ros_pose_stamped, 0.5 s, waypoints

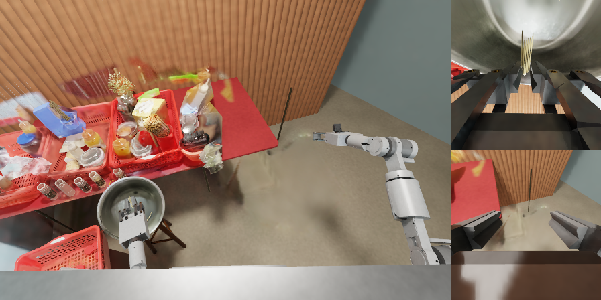R 750 -438 218, 74 2 -67, 2 -100 0, 74. L 489 406 114, 86 42 -30, -44 90 0, 15. Base. Camera 105 -3 946, 61 1 -79, -1 -100 -2
right_pose: {position: {x: 0.7501, y: -0.4376, z: 0.2182}, orientation: {x: -0.913, y: -0.008, z: -0.408, w: 0.005}}
right_gripper: {position: 0.0742}
left_pose: {position: {x: 0.4894, y: 0.4059, z: 0.1140}, orientation: {x: -0.179, y: 0.787, z: 0.134, w: 0.575}}
left_gripper: {position: 0.0147}
base: {forward: 0.0000, left: 0.0000, turn_left: 0.000}

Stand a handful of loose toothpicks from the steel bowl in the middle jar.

right_pose: {position: {x: 0.7501, y: -0.4375, z: 0.2182}, orientation: {x: -0.913, y: -0.008, z: -0.407, w: 0.005}}
left_pose: {position: {x: 0.5019, y: 0.4456, z: 0.2141}, orientation: {x: -0.168, y: 0.781, z: 0.120, w: 0.589}}
left_gripper: {position: 0.0097}
base: {forward: -0.0002, left: -0.0001, turn_left: 0.000}
